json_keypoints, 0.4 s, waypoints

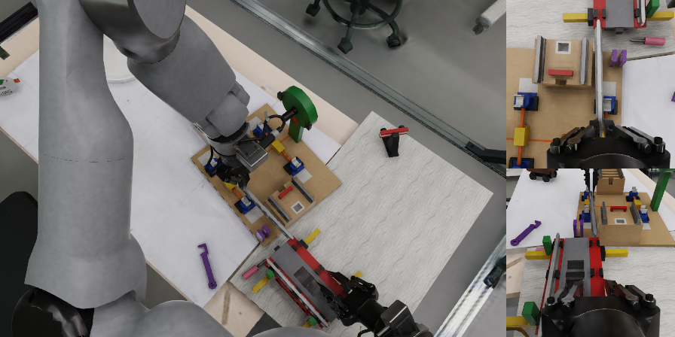R 294 13 53, 11 76 -64, 99 -15 0, 30. L 338 269 71, -2 -16 -99, -99 14 -1, 6. Camera 91 35 1016, 29 24 -93, 64 -77 0
{"right": {"points": [280.7, -78.3, 130.0, 269.9, 16.5, 53.2, 318.9, 9.2, 53.3]}, "left": {"points": [340.1, 288.3, 189.3, 325.4, 270.5, 70.9, 350.9, 267.0, 71.0]}}

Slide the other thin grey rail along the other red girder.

{"right": {"points": [280.5, -78.2, 129.9, 274.8, 15.9, 53.2, 313.5, 10.2, 53.3]}, "left": {"points": [337.0, 276.8, 189.4, 325.0, 258.7, 70.9, 344.8, 256.0, 71.1]}}
